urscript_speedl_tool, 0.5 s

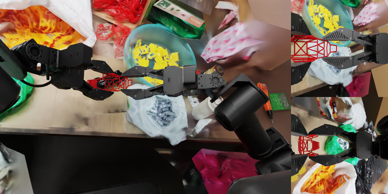R 123 530 303, -85 52 9, -7 -28 96, 40. L 77 549 305, 78 58 24, 8 29 -95, 54. Camera 727, 30 85 43, 94 -33 0

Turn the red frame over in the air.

speedl(in_tool([0.000, 0.001, 0.000, -0.01, 0.00, 0.00]), a=5) # right
rq_move(255) # right
speedl(in_tool([0.003, 0.002, -0.002, 0.00, 0.00, 0.00]), a=5) # left
rq_move(48) # left
